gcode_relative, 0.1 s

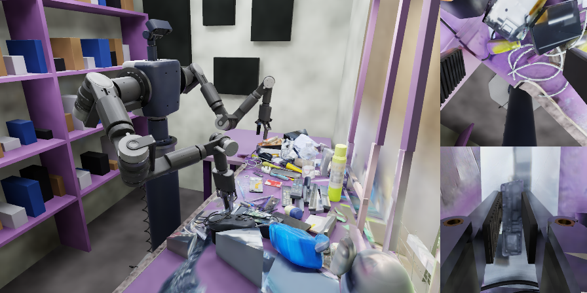R 444 -187 25, 7 25 -97, 97 -26 0, 16. L 446 414 151, -8 0 -100, 67 -74 -5, 74. Camera 757 -1145 664, -32 88 -34, 94 35 0

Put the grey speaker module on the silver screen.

T1 G91 G1 X0.0 Y0.0 Z0.0 A0.0 B0.0 C0.0 S17.2
